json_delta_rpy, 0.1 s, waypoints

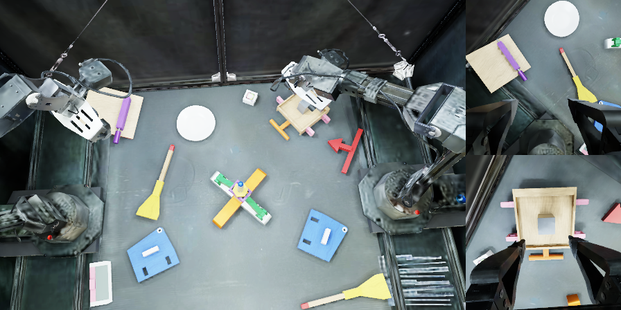R 291 -231 109, 16 -20 -97, -81 -59 -1, 57. L 175 298 277, 17 -16 -97, -72 -69 -1, 66. Camera -160 -4 981, 32 -1 -95, -7 -100 -1

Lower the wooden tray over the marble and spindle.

{"right": {"position": {"x": 5.9, "y": -11.9, "z": -42.6}, "rotation": {"roll": -1.2, "pitch": 0.9, "yaw": -0.1}, "grip": 0.85}, "left": {"position": {"x": -0.5, "y": -0.1, "z": 0.6}, "rotation": {"roll": -0.2, "pitch": 0.4, "yaw": 0.0}, "grip": 0.97}}
